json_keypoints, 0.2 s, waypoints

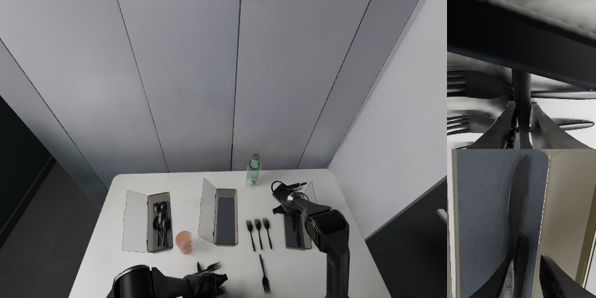R 386 -323 44, 4 -47 -88, -6 -88 47, 21. L 118 89 18, 17 6 -98, -36 93 -1, 9. Camera -62 36 976, 68 -4 -73, -5 -100 1
{"right": {"points": [382.0, -266.7, 150.0, 387.6, -304.7, 34.5, 384.9, -341.1, 53.6]}, "left": {"points": [97.9, 82.2, 136.0, 112.9, 102.9, 17.9, 123.3, 75.5, 18.0]}}

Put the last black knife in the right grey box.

{"right": {"points": [382.0, -266.8, 150.0, 387.6, -304.3, 34.2, 384.8, -341.5, 53.8]}, "left": {"points": [97.9, 81.7, 146.0, 114.3, 98.2, 27.9, 121.6, 79.6, 28.0]}}
